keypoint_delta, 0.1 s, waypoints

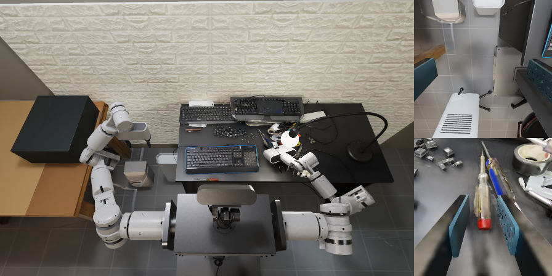R 367 1258 655, -25 62 74, 95 1 32, 27. L -371 1018 534, -1 100 0, 100 1 -1, 94. Camera 1283, -2 87 49, 100 2 0

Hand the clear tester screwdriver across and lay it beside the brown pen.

R498509503526499509474499492 L500499500500500502500500501
